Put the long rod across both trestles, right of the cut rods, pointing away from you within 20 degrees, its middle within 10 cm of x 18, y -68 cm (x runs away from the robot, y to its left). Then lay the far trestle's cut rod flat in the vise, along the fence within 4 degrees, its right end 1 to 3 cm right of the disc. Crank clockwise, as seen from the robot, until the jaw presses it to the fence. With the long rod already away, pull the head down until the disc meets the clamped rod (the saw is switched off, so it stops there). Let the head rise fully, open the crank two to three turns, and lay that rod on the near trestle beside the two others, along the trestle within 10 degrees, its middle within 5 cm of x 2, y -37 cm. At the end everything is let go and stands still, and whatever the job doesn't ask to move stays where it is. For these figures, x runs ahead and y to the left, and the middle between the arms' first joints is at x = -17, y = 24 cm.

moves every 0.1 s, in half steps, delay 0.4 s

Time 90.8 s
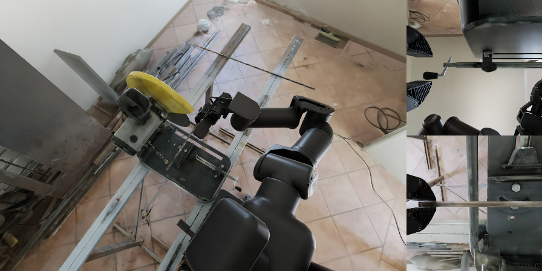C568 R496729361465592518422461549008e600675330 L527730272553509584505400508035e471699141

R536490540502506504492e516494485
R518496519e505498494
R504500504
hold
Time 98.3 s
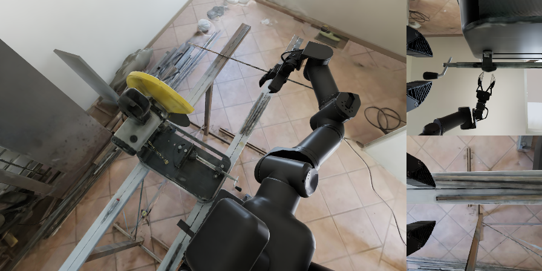C568 R582739411482598511416479550049e606663331 L527730272553509584505400508035e471699141

hold
hold
hold
hold
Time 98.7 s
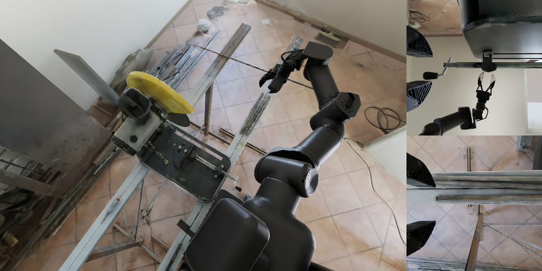C568 R582739411482598511416479550050e606663331 L527730272553509584505400508035e471699141

done
